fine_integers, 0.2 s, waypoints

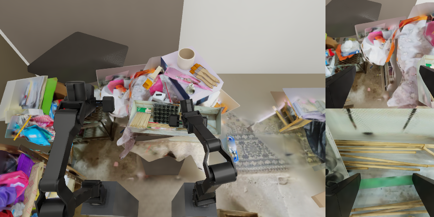R 368 -179 -26, 48 -5 -88, -7 -100 2, 68. L 352 236 190, 73 1 -68, 1 -100 -1, 86. Camera -82 -47 864, 51 0 -86, 2 -100 1
36830,-17908,-2608,30048,-968,7658,6819,35203,23598,18978,-28727,-73,-12509,8600

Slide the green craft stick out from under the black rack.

36677,-18045,-2628,30119,-647,7557,6958,35197,23598,18956,-28730,-73,-12502,8600
